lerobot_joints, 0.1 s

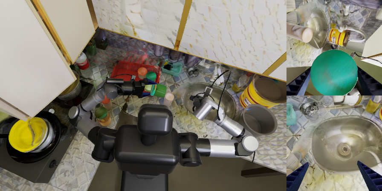R joints -3 -92 -24 -145 -65 90 -12, 358 -373 207, 63 -27 -73, -39 -92 0, 103. L joints -49 58 -17 -123 98 51 2, 371 -28 306, 28 -90 -33, 29 -25 92, 90. Camera -193 20 1269, 47 1 -88, 5 -100 1
{"right_j1.pos": -3.3, "right_j2.pos": -91.7, "right_j3.pos": -23.7, "right_j4.pos": -145.4, "right_j5.pos": -65.5, "right_j6.pos": 89.7, "right_j7.pos": -12.2, "right_grip.pos": 99, "left_j1.pos": -49.0, "left_j2.pos": 58.1, "left_j3.pos": -17.0, "left_j4.pos": -123.1, "left_j5.pos": 98.1, "left_j6.pos": 50.5, "left_j7.pos": 1.8, "left_grip.pos": 87}

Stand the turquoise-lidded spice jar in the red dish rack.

{"right_j1.pos": -3.3, "right_j2.pos": -91.7, "right_j3.pos": -23.7, "right_j4.pos": -145.4, "right_j5.pos": -65.5, "right_j6.pos": 89.7, "right_j7.pos": -12.2, "right_grip.pos": 100, "left_j1.pos": -55.8, "left_j2.pos": 57.0, "left_j3.pos": -22.0, "left_j4.pos": -114.4, "left_j5.pos": 94.1, "left_j6.pos": 57.7, "left_j7.pos": 11.8, "left_grip.pos": 47}
